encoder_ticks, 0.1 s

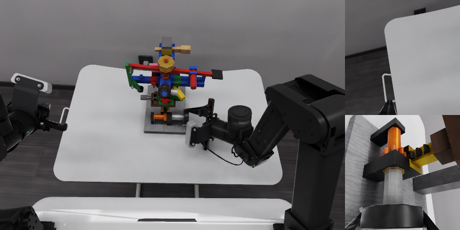R joints 23 124 29 69 -30 -74, 343 -67 60, 51 77 -38, 61 -2 79, 51. L joints 9 51 24 -8 9 21, 302 317 185, 79 -5 -60, -20 -96 -19, 0. Camera 0 -1 700, 48 -2 -88, 1 -100 3
2308,3454,2382,2831,1702,1204,51,2147,2633,2322,1961,2150,2286,0

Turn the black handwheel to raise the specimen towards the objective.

2313,3461,2376,2852,1715,1198,11,2147,2633,2322,1961,2150,2286,0
